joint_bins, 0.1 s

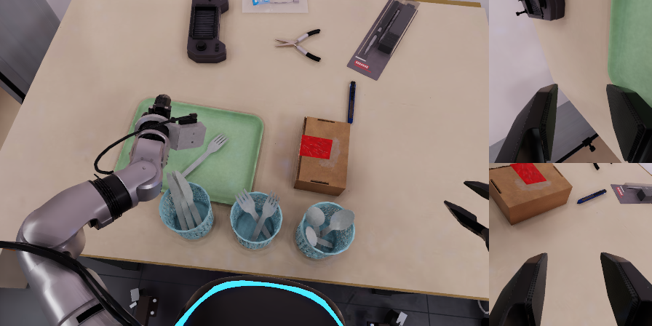R joints -2 -78 -25 17 39 7 70, 288 -312 171, 66 54 -52, 73 -64 26, 42. L joints -79 63 -83 3 2 45 -11, 434 224 102, 86 16 -49, -51 18 -84, 39. Camera 96 15 669, 38 5 -92, 12 -99 0

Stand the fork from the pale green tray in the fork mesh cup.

128 128 128 128 128 128 128 133 126 122 134 131 119 135 122 125
